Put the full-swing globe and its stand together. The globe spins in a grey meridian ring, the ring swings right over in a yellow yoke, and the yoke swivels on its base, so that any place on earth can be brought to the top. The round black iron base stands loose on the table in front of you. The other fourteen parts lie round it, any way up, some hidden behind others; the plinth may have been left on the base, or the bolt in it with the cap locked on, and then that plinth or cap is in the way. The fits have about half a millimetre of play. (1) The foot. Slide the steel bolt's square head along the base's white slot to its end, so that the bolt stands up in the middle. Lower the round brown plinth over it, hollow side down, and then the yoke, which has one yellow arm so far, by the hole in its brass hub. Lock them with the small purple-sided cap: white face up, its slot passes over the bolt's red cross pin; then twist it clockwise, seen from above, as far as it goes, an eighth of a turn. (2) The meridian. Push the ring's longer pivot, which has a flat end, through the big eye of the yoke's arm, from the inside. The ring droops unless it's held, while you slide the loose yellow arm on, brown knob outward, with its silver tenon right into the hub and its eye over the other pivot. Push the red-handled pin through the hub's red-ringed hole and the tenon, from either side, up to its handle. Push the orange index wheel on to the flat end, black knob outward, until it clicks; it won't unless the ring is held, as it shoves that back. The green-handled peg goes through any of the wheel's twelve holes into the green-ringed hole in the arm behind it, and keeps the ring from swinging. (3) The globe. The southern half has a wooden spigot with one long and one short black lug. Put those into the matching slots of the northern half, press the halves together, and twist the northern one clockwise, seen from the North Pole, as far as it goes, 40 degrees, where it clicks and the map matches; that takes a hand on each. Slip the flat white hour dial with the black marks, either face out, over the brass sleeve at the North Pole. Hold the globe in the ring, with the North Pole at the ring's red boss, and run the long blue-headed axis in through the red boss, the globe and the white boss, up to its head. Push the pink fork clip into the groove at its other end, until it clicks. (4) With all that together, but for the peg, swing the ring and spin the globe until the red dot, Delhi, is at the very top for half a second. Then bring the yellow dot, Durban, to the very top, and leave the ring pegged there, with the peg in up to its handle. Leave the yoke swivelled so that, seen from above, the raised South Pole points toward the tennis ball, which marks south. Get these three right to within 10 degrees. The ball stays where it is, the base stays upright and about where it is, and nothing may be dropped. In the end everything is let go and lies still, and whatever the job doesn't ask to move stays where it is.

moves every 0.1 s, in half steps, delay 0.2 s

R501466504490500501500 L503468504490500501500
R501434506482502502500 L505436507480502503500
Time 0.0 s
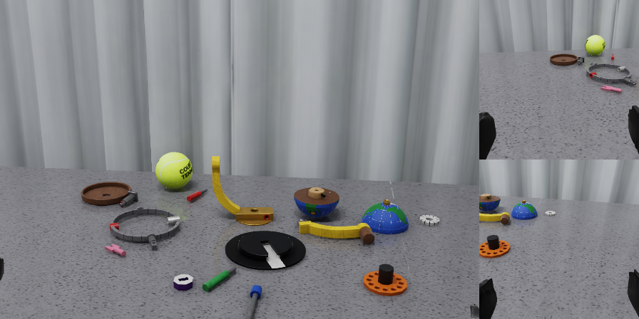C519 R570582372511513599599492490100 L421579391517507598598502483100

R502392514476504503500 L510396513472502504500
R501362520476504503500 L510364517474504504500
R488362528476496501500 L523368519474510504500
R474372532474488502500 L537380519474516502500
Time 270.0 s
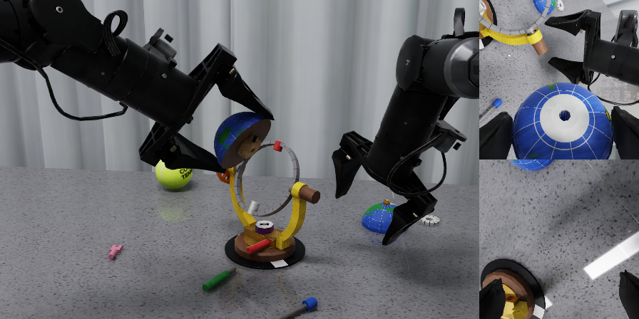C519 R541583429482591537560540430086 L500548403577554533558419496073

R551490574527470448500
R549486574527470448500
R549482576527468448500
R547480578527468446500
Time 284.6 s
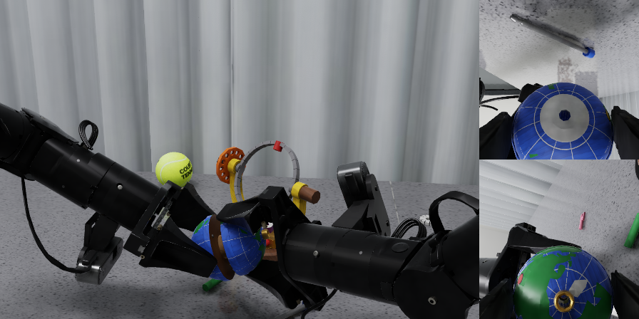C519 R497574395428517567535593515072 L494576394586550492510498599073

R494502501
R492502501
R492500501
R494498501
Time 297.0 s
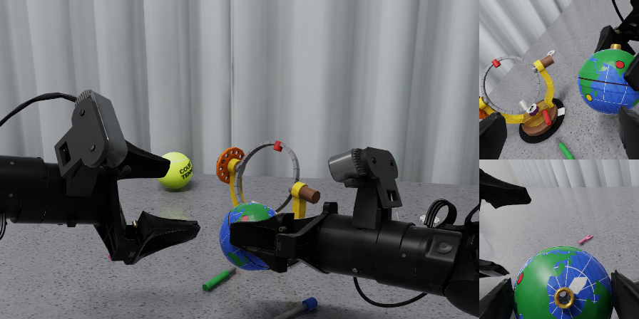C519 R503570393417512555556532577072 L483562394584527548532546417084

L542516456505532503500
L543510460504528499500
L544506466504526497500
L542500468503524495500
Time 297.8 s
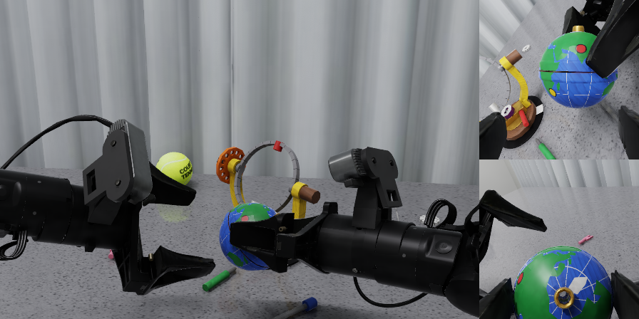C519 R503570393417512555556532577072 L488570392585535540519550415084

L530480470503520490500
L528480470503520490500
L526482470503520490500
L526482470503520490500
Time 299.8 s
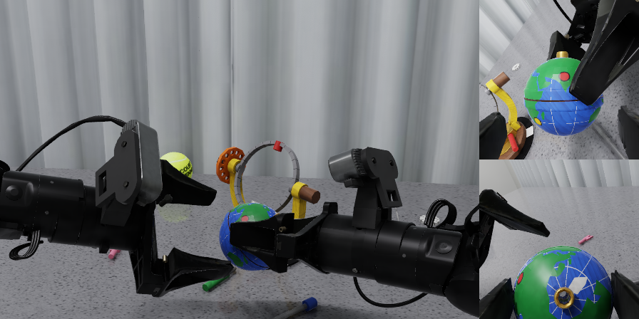C519 R503570393417512555556532577072 L494570389589532532513550414084

L527496508
L525496507
L521496507
L519492505
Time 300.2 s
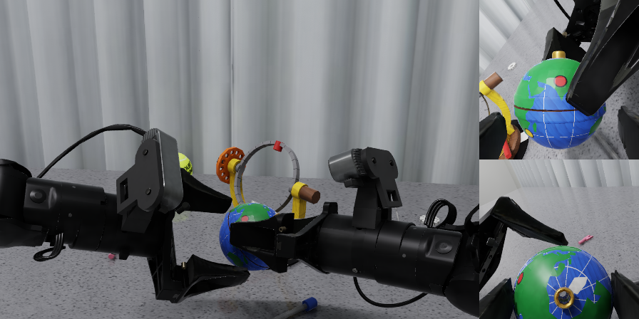C519 R503570393417512555556532577072 L498572390589532532513549414084

L519490503
L521490503
L521490503
L516488502
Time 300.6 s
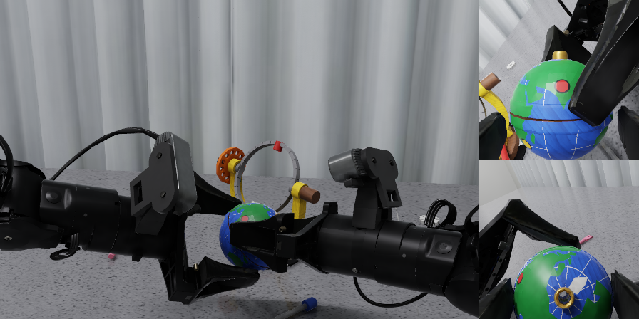C519 R503570393417512555556532577072 L500573392589533532513549414084

L510486499
L507484495
L505484495
L505484495
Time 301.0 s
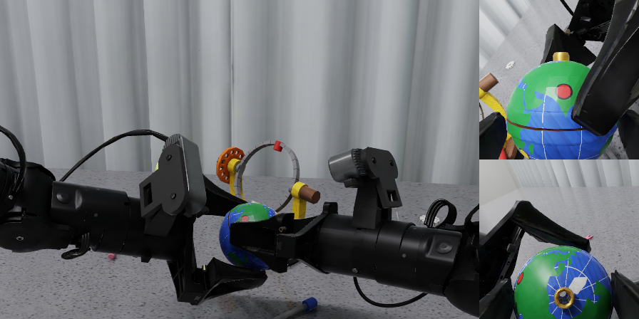C519 R503570393417512555556532577072 L502574393589533533513549414084

L505484495
L505486495
L503490495
L500494498
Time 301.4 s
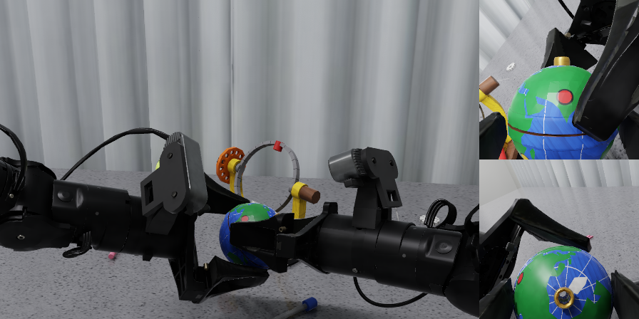C519 R503570393417512555556532577072 L502573393589533532513549414084

L500494498
L500494498
hold
hold
hold
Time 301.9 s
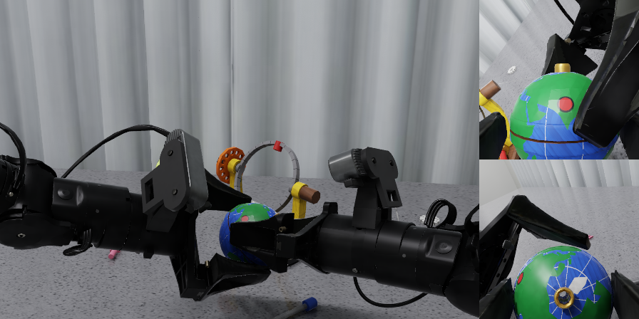C519 R503570393417512555556532577072 L503572392589532532513550414084

hold
hold
L502500500
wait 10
L500502500500500498484
L500500500500500498484
L500502500498500498493
hold
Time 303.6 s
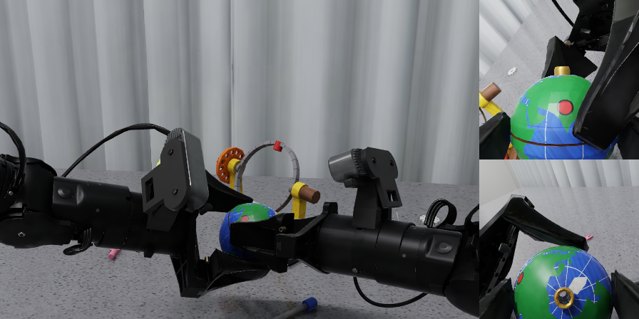C519 R503570393417512555556532577072 L503572392589532532513551415075

L500502500498500498495
L500502500498500498495
L500502500498500500460
hold
hold
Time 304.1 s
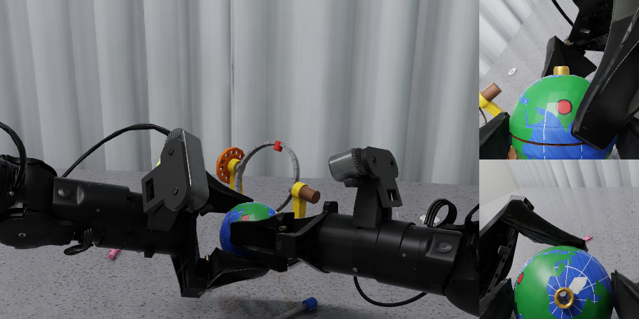C519 R503570393417512555556532577072 L503572392589531532513550415073

hold
hold
hold
hold
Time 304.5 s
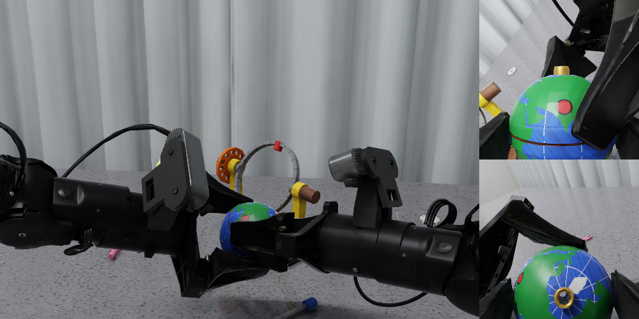C519 R503570393417512555556532577072 L503572392589531532513550414073

hold
hold
R500500500500500500514
R500500500500500500513
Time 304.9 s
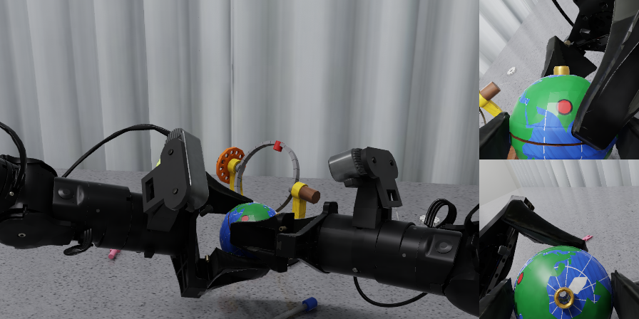C519 R503570393417512555556532577072 L503572392589532532513550414073

R500500500500500500511
hold
hold
hold
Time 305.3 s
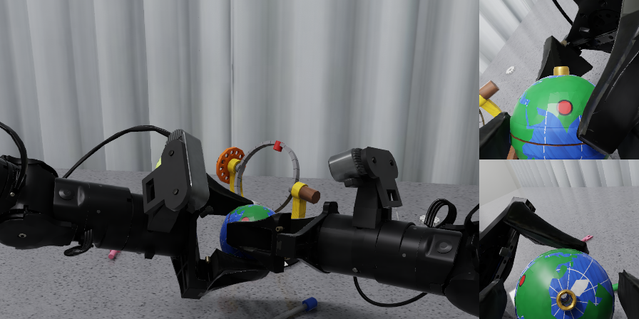C519 R503570393417512555556532577084 L503572392589532532513549414073

R522498485
R543496472
R553496462
R551500459
R546478482507508493462
R545458504519518489462
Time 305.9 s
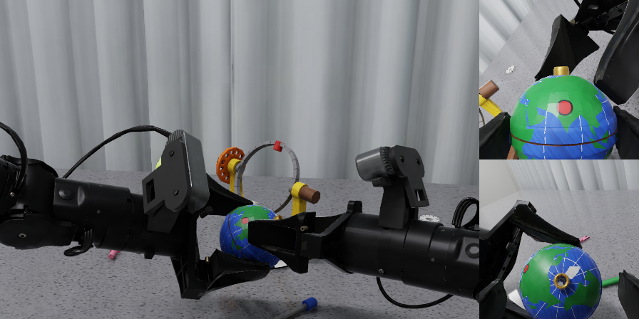C519 R509568389418510556556531577085 L503572392589532532513549414073

R534466513517518492477
R542476541513524490495
R551482562508530487500
R554482567506532487500
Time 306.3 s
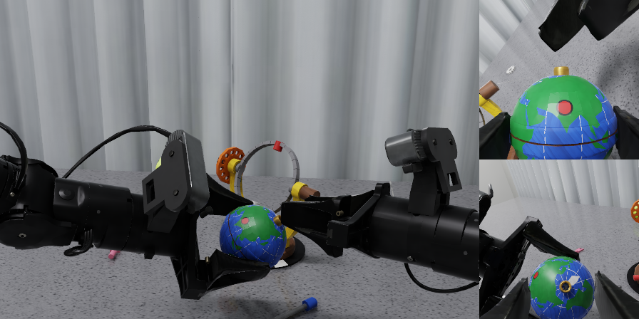C519 R514561387420507559559522578047 L503572392589532532513550414073

R557496577500532488500 L507504507493498493490
R558512585494530487500 L514510514486496486490
R561522593490532487500 L519514520479494481490
R563532594486532488500 L517516524477492477490
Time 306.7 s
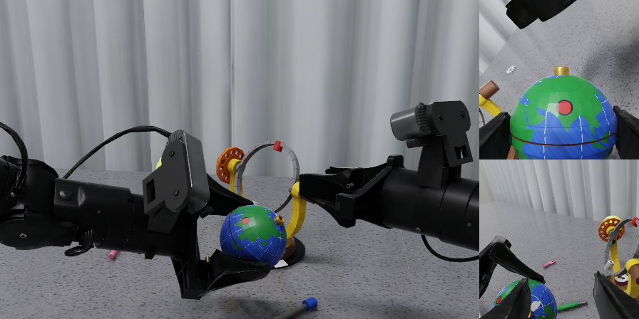C519 R520556396428507569569514571047 L503573392589532532514548414073

R565538592486530488500 L514514528478490475490
R567536590486530490500 L513512533480488474490
R571538587486530490500 L509510537482486474490
R572538583486530490500 L504508542484486474490
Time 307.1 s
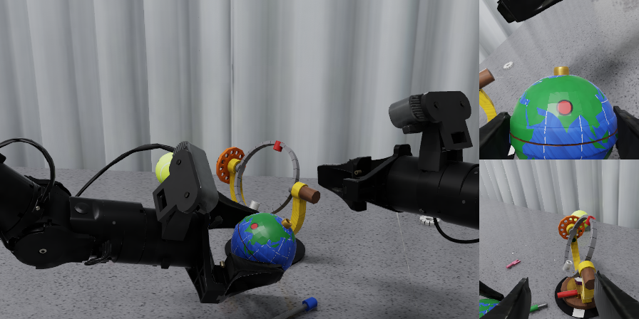C519 R528559409437514576577512562047 L506577396591527533522536409073

R574538581486530490500 L502506542486484474490
R575538576486530490500 L498504543488484473490
R577540574486528490500 L494502541491484475490
R576540570488528489500 L490502542493484477490
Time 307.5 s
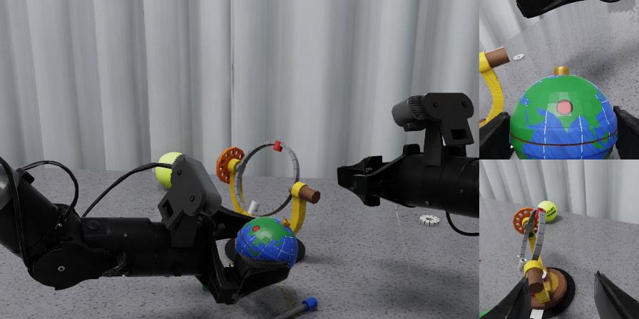C519 R537565421446522582584512552047 L507581403590521539534523409073

R578540568488528487500 L492494527498490482490
R579540564488528487500 L496486513502494488490
R581540560488528487500 L498482500505498491490
R582540555488526487500 L500482498505500491490
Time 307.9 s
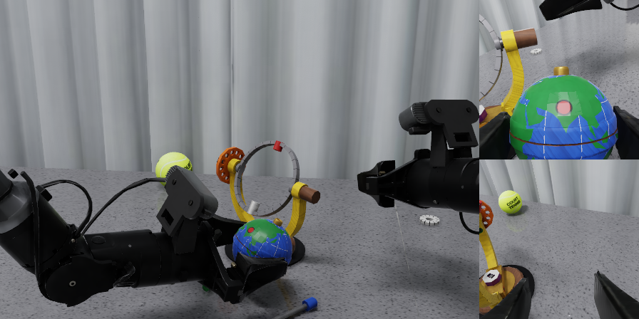C519 R546571432457529585590511542047 L506584408587517546543515411073

R584540553488526487500 L501482496505502493490
R585538549488526487500 L501482494505504493490
R583540547490524487500 L501486496503502494490
R583540545490524487500 L501490496
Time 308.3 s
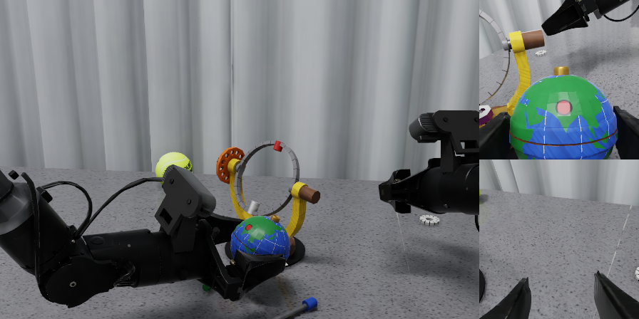C519 R557579441467537587594509532047 L506583409587515547545515412073

R581536543490522487500 L501494496
R560518528494518489500
R554514523495516491500
R548512524497514490500
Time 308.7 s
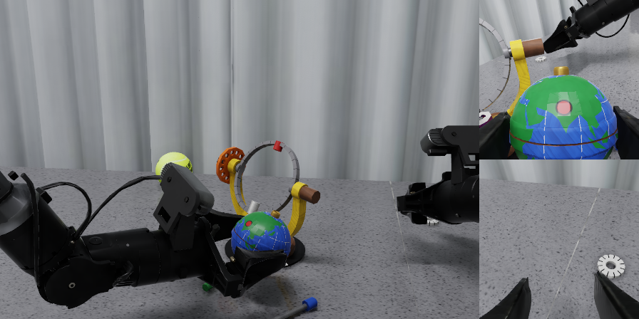C519 R567588449476543587597507523047 L506582409588513547545515412073

R548512524497514490500
R547508520496514488500
R538498511499512490500
R532492510499510492500
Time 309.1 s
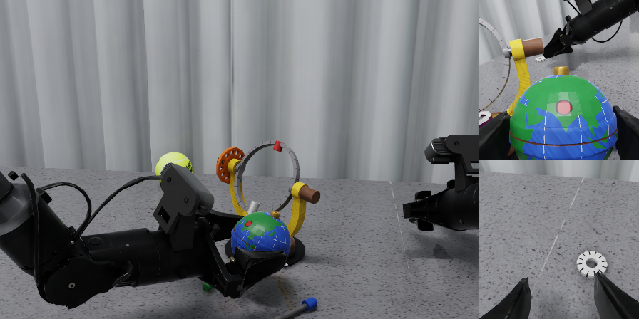C519 R571593453481546587598506519047 L506582409587513547545515412073

R528490510501508492500
R526490513501508492500
R526490511501508492500
R524488511501508492500
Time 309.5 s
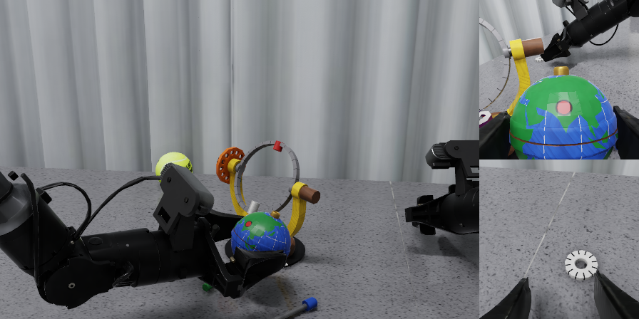C519 R573596455483548586598505516047 L506582409588513547545515412073

R521486509501506492500
R521486507501506492500
R519482503501506492500
R516478500501506492500
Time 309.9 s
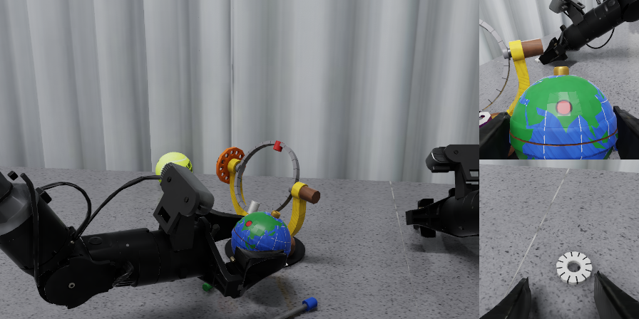C519 R575598458484548586599505515047 L506582409588512547545515412073

R516474498501506492500
R514474498501504494500
R514474496501504494500
R512474496501504494500
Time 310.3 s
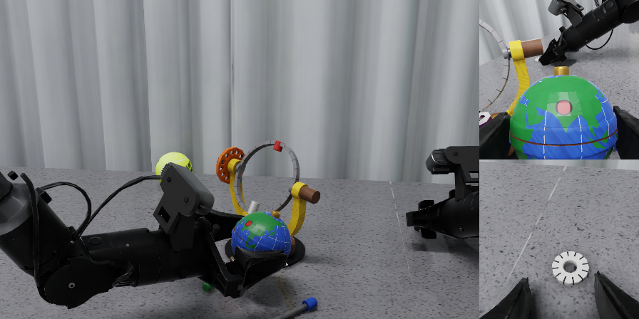C519 R575599458485549586599505514047 L506582409588512547545515412073

R512476496503504494500
R508476497503502495500
R504482499
R502492500
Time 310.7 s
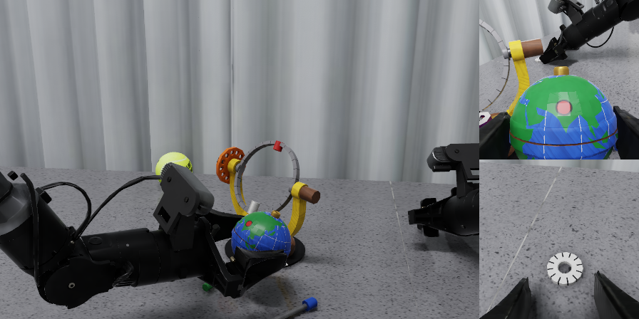C519 R576597458487549586599503513047 L506582409588512547545515412073

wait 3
R501504508
R500510516
R500512516
R498520516
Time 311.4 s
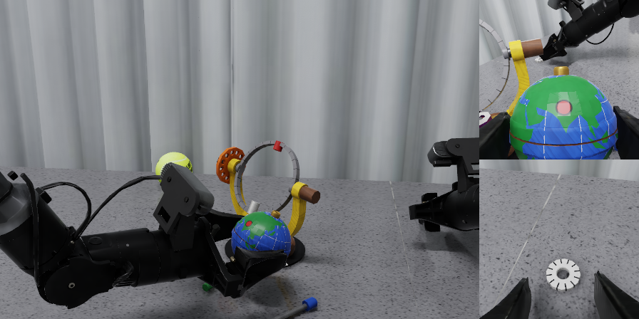C519 R577595459488548587599502513047 L506582409588512547545515412073

R496526517
R496524515
R494522515
R492520515
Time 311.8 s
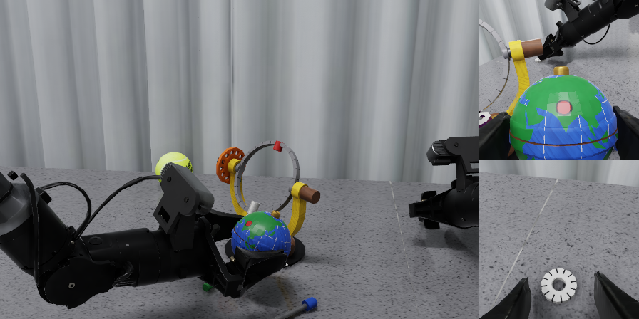C519 R577596461488548587599501513047 L506582409588512547545515412073

R492520517
R492520517
R493518511
R493514505
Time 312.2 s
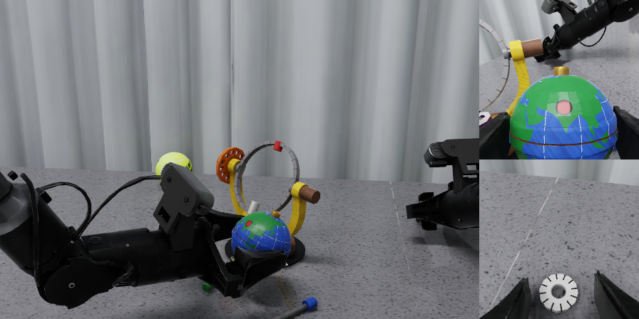C519 R577597463488548587599501513047 L506582409588512547545515412073

R492512503
R492512503
R494512503
R494510503500500502493
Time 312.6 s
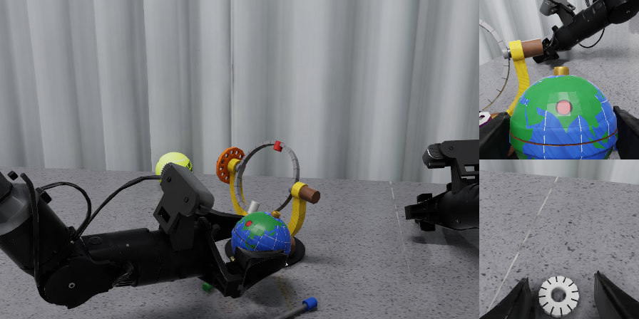C519 R577598464488548587599501513047 L506582409588512547545515412073

R496508503500500502493
R496506501
R496504501
hold
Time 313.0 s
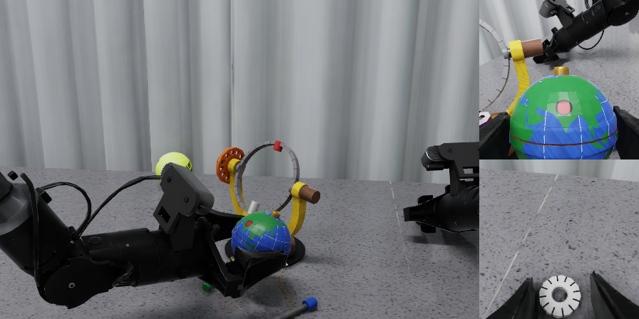C519 R577599464489548587599501512040 L506582409588512547545515412073

hold
R498500498500500500486
R498498498500500500486
R498498498500500500493
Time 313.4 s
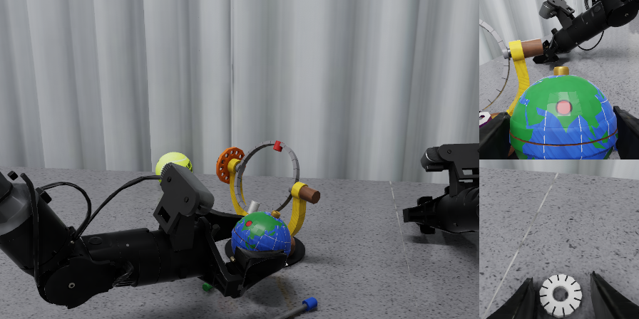C519 R577599464489548587599502512037 L506582409588512547545515412073

hold
hold
hold
R500500500500500500471
hold
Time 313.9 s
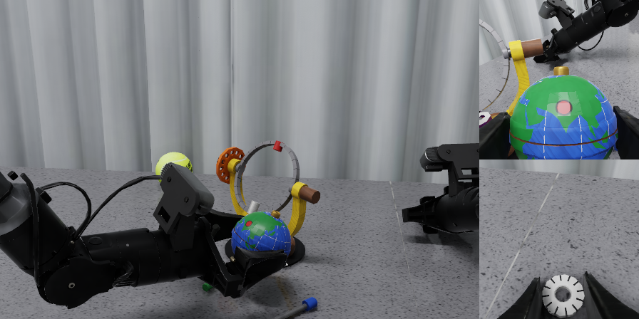C519 R576599465488548587599502512030 L506582409588512547545515412073

hold
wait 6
R500488498
R500474498
R500462498
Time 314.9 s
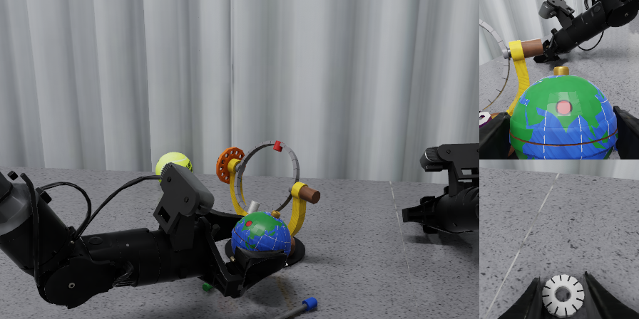C519 R576599465488548587599502512029 L506582409588512547545515412073

R504454497
R492438487502498500490
R480428474502496502490
R468434460503494504490
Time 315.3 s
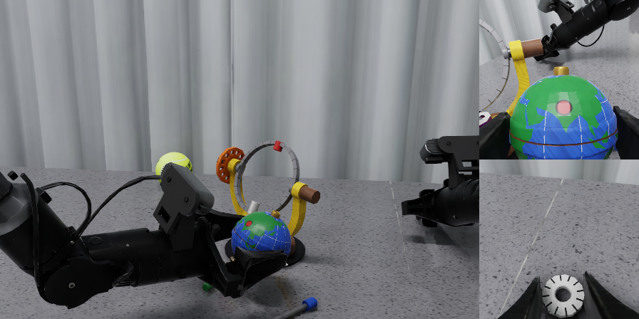C519 R575595464487549586599503514029 L506582409588512547545515412073

R456448447503490504490
R454462444503490506490
R450470442501488506490
R450472442501488508490
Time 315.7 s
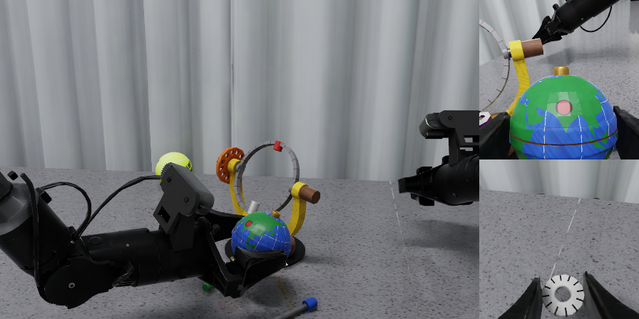C519 R569585457481546587598506518029 L506582409588512547545515412073

R452474444501488508490
R447474449503486510490
R443476453504484512490
R440478458502484512490
